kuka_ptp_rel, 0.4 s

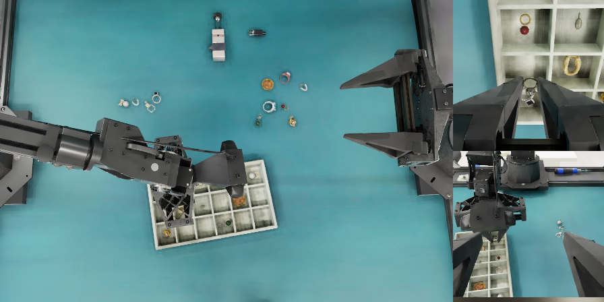R joints -2 -54 71 -1 -12 1, 4 -181 273, 1 100 -9, 100 -1 0, 64. L joints -10 17 16 0 58 -18, -70 82 47, 0 2 -100, -99 -14 0, 11. Camera -152 -8 794, 20 0 -98, -2 -100 0

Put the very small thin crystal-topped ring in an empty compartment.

L: PTP_REL {A1 -0.13, A2 1.41, A3 0.50, A4 0.00, A5 -1.92, A6 -0.12}
L: GRIP(3.0)
